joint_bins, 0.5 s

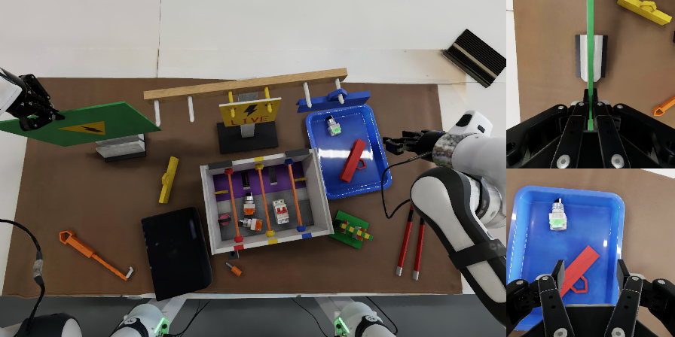R joints -8 0 5 -122 14 146 -30, 645 -420 208, 42 12 -90, 28 -96 0, 59. L joints -23 26 38 -65 -17 88 94, 667 489 312, 0 0 -100, -98 -18 0, 6. Camera 454 18 866, 15 -2 -99, 0 -100 2

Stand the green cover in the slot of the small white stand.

128 128 128 128 128 128 128 172 132 135 127 135 125 121 131 0
